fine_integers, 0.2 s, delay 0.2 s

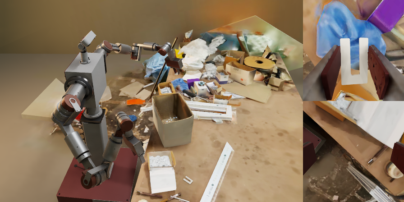R 399 -423 176, 29 1 -96, 63 -76 18, 84. L 593 642 168, 30 21 -93, 81 -57 13, 29. Camera 584 -1497 1311, -9 82 -56, 99 10 0
39912,-42279,17589,28339,10512,4283,8400,59263,64249,16808,-26841,-14421,-5699,2897

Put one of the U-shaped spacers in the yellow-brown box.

39923,-42286,17609,28335,10508,4275,8400,53762,54053,17403,-29467,-11085,-5588,0
